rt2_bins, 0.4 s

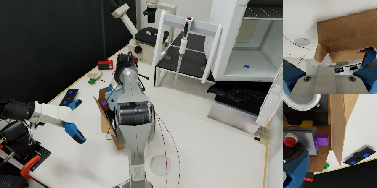R 348 30 148, 22 37 -90, -83 55 2, 33. L 133 19 190, 56 -49 -67, 72 68 11, 0. Camera -208 -416 820, 63 35 -69, 48 -88 -1

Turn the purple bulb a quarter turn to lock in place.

0 129 128 105 128 128 128 218 128 128 128 128 128 128 255
